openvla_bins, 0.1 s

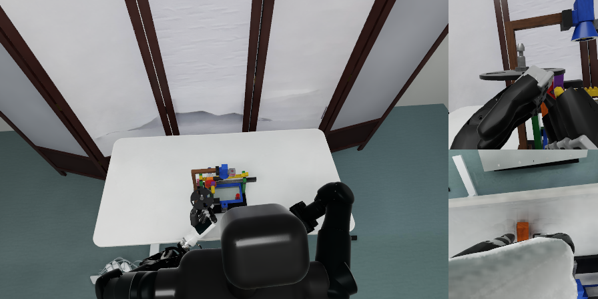R 73 338 1182, 3 35 94, -100 -3 5, 24, tips -18 140 185, -13 180 189, -25 143 149, -46 148 144, -68 151 138. L -91 207 1080, -19 -95 25, 96 -13 24, 15, tips 45 121 189, 45 179 194, 49 130 149, 69 134 140, 89 138 129. Camera 1182, -1 -57 -82

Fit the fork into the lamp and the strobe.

128 129 129 128 128 128 84 128 128 128 128 128 128 128 128 128 128 128 128 128 128 128 128 128 128 128 128 128 0 128 128 128 128 128 128 128 128 128 128 128 128 128 128 128
